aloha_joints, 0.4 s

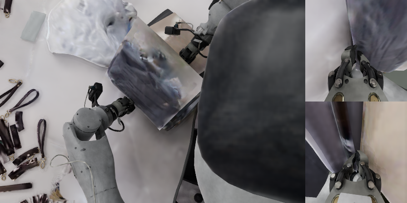R joints -109 13 46 -116 46 -31 2, 215 -275 77, 43 68 -59, -31 -50 -80, 0. L joints 28 -81 -14 -61 -12 5 -67, 344 -100 77, -35 -59 -73, -38 -62 68, 0. Camera 217 62 944, 6 -21 -98, -96 -27 0
[0.481, -1.421, -0.246, -1.073, -0.202, 0.084, -1.172, 0.00, -1.904, 0.228, 0.799, -2.033, 0.800, -0.537, 0.028, 0.00]

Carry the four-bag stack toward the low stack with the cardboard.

[0.481, -1.421, -0.246, -1.073, -0.202, 0.084, -1.172, 0.00, -1.908, 0.251, 0.778, -2.006, 0.810, -0.596, 0.049, 0.00]
